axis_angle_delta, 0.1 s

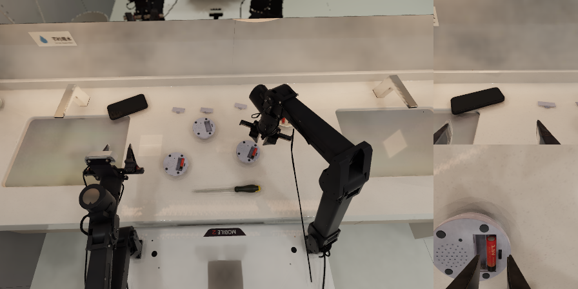R 324 -139 88, 1 4 -100, -39 -92 -4, 20. L 258 311 191, 100 -1 -2, -1 -100 4, 64. Camera -80 21 826, 48 -1 -88, -2 -100 -1

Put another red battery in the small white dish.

right position: -2.7 2.1 -0.7; rotation: 0.43 0.16 -0.89 3.4; gripper: 2.1
left position: 0.0 0.0 0.0; gripper: 6.4
